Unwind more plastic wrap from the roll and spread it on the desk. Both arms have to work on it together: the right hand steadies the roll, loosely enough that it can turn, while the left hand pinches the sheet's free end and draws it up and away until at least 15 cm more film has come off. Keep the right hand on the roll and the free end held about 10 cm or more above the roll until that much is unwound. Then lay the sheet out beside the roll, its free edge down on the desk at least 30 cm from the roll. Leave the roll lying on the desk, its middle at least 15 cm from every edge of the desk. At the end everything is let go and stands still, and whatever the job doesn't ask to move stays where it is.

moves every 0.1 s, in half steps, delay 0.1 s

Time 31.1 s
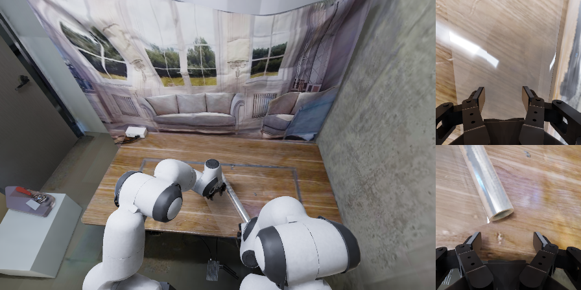C549 R544779343518580557597476503072e544623282 L497784394506600500589494546050e444644324

L490504497508504504500
L490504497506504504500
L490504497506504504500
L490502495506504504500
L490502495
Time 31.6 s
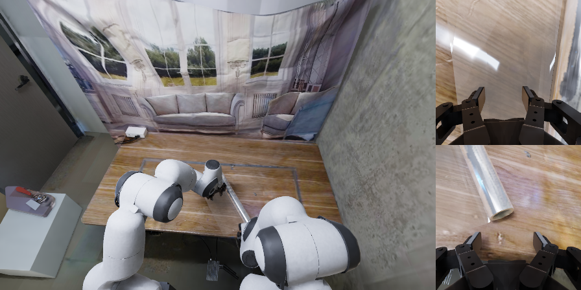C549 R544779343518580557597476503072e544623282 L497785394506600501589494544050e444644324

L490502495
L490500495
L492496496
L492496494
L494496496
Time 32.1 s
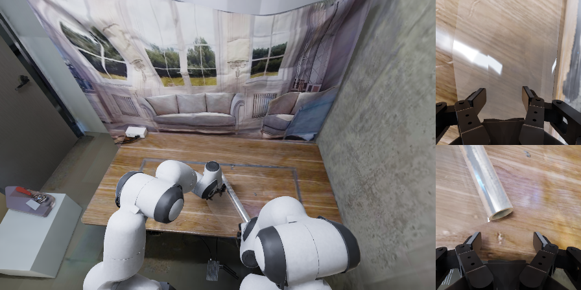C549 R544779343518580557597476503072e544623282 L496785394506600503590493543050e445644323

L498496496
L500496498
L502496498
L504498498
hold
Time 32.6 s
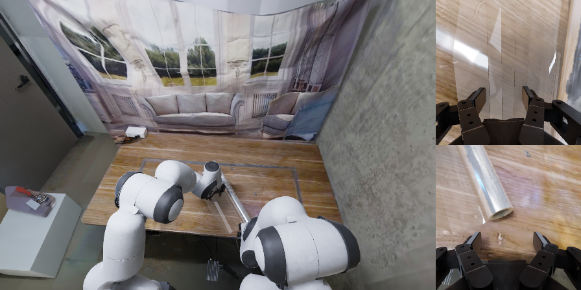C549 R544779343518580557597476503072e544623282 L496785393505600504590494544050e445644323

hold
hold
hold
hold
hold
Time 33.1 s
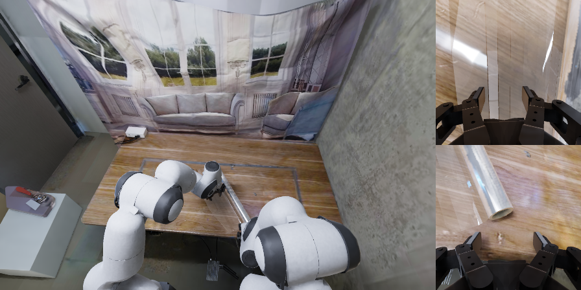C549 R544779343518580557597476503072e544623282 L496785393505600504590494544050e445644323

hold
hold
hold
hold
hold
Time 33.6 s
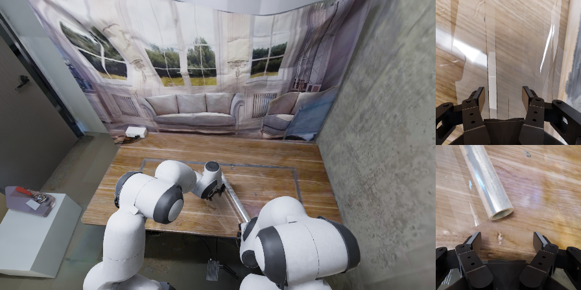C549 R544779343518580557597476503072e544623282 L496785393505600503590494543050e445644323

hold
hold
hold
hold
hold
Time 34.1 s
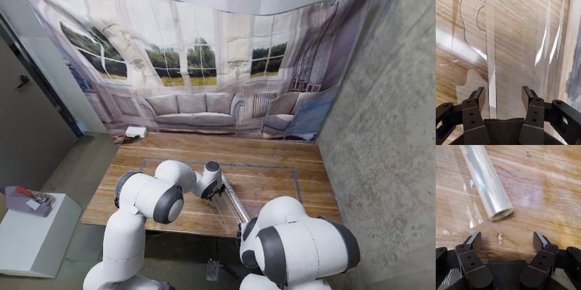C549 R544779343518580557597476503072e544623282 L496785393505600503590494543050e445644323

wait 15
L496500500
L492500498
L486498495498500502492
L480498493498500502492
L475498491498500504486
L471496490498500504493
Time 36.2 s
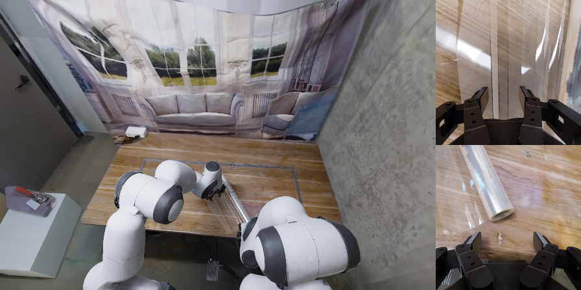C549 R544779343518580557597476503072e544623282 L496785393504600503590495543042e445643322

L469496490498500506486
L465496488496500508492
L467494488496500508481
L469494490496500508489
L471494492498500506476
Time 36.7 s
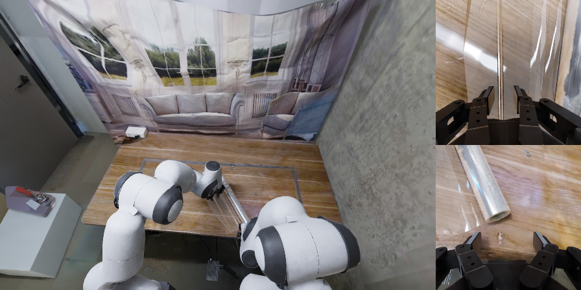C549 R544779343518580557597476503072e544623282 L495784392503600501590497544023e445643322

L476496495500500506486
L476496497500500506487
L478498497500500504495
L480498497
L480498499
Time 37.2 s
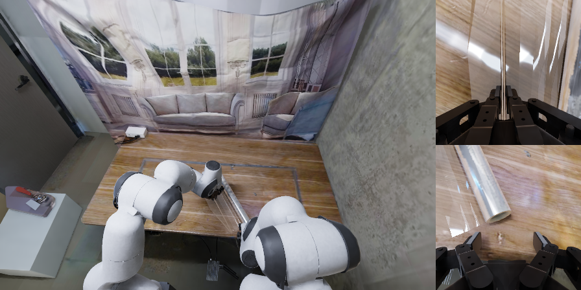C549 R544779343518580557597476503072e544623282 L494784391502600500590499544007e444643322

L480496499
L484496499
L486498497
L490498497
L492498496
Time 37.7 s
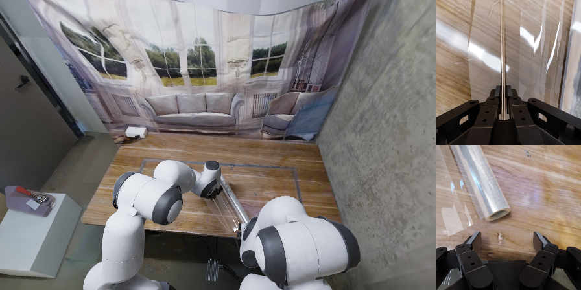C549 R544779343518580557597476503072e544623282 L492784391501600500590499544007e444642321

L494498498502500502490
L496498498
hold
hold
hold
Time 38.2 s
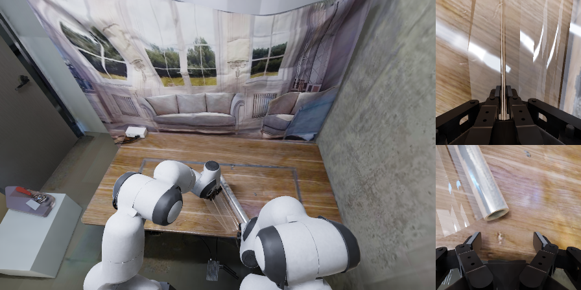C549 R544779343518580557597476503072e544623282 L491784391499600500590500544007e444642321

L504498502
L504498502
L504498502
L504498502
L506486502
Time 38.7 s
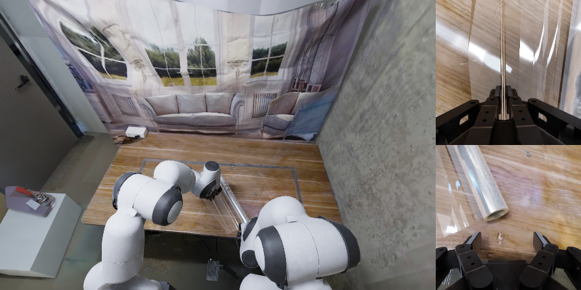C549 R544779343518580557597476503072e544623282 L491784391499600500590500544007e444642321

L506474502
L508448504
L508422504
L512388505
L518362505
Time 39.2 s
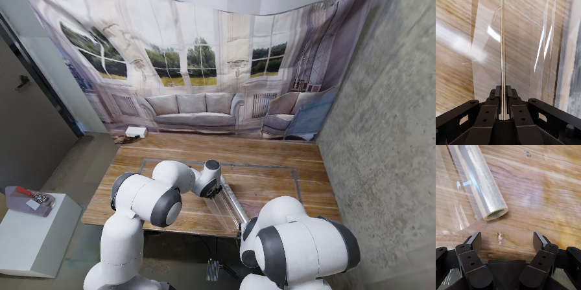C549 R544779343518580557597476503072e544623282 L491780391499600501590500544007e444640318

L529346508
L539340510
L543364512496500494493
L543388514496500494493
L535434508494502494493
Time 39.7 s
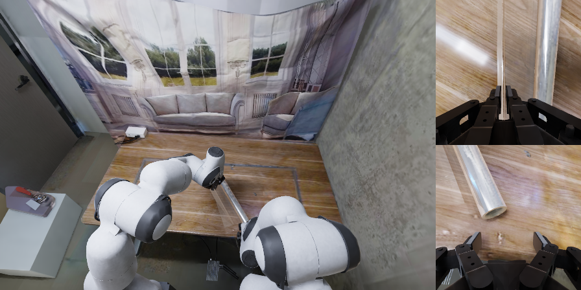C549 R544779343518580557597476503072e544623282 L494755393497600504590501544007e440631307

L528466504494502494494
L522488501492502494494
L520494501492500494494
L520494501492500494494
L520494501492500494494
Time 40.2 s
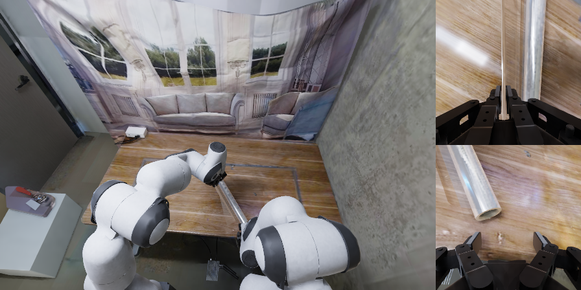C549 R544779343518580557597476503072e544623282 L495749394497600504590501545007e440630305

L520494501494502494494
L516498503494504496494
L510502503
L504508504
L500508504
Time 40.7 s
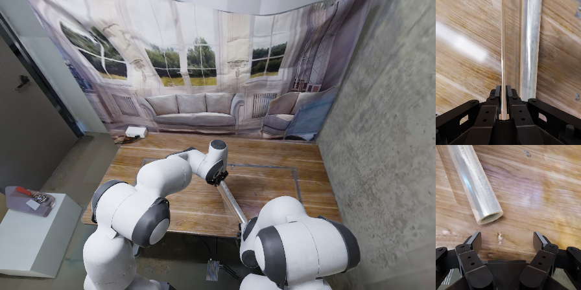C549 R544779343518580557597476503072e544623282 L498748394499600501590500544007e440630305

L496508504
L496502502
L496498502
L498496502
L498494502
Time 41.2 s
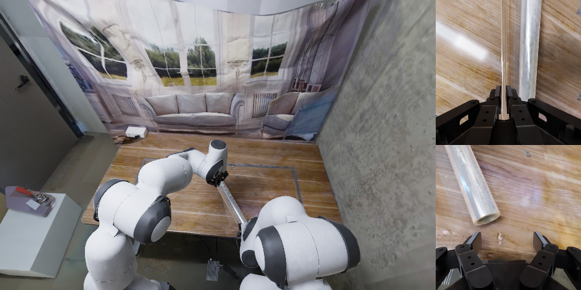C549 R544779343518580557597476503072e544623282 L498749394500600500590500543007e440631307

L498496500
L498496500
L498496500
L498496500
L498496500
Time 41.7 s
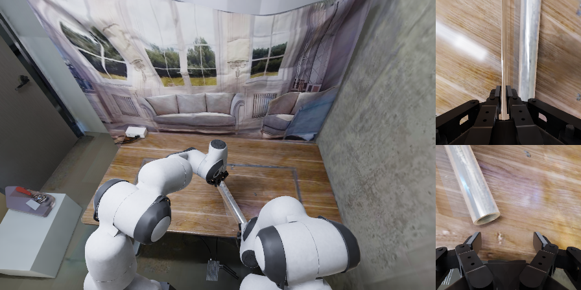C549 R544779343518580557597476503072e544623282 L498749394500600500590500543007e440631307

L498496500
L498498500
L498498500
L498498500
L498498500
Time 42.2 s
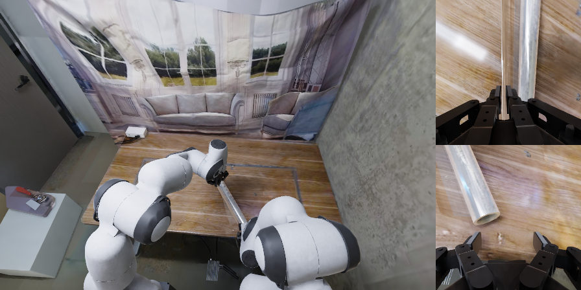C549 R544779343518580557597476503072e544623282 L498749394500600500590500543007e440631307

L498498500
L498498500
L498498498
L498498498
hold
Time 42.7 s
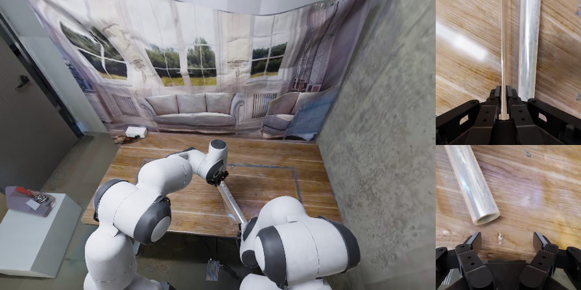C549 R544779343518580557597476503072e544623282 L498749394500600500590500543007e440631307

hold
hold
hold
hold
hold
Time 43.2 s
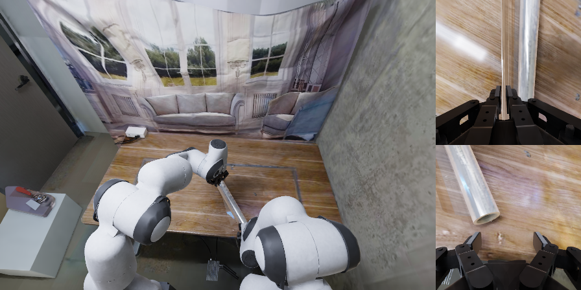C549 R544779343518580557597476503072e544623282 L498749394500600500590500543007e440631306

L496502498
L496502498
L496502498
hold
hold
